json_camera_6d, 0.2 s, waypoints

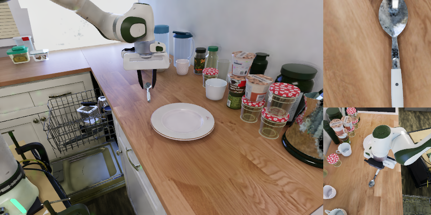R -65 -103 889, 2 85 52, 100 -6 7, 42. Camera 445, -2 -85 -52
{"arm": {"position": [-0.065, -0.103, 0.889], "rotation": [-0.092, -0.517, 0.851, 0.996, -0.061, 0.070], "gripper": 0.042}}

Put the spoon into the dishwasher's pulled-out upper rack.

{"arm": {"position": [-0.061, -0.103, 0.889], "rotation": [-0.100, -0.510, 0.854, 0.995, -0.068, 0.077], "gripper": 0.042}}
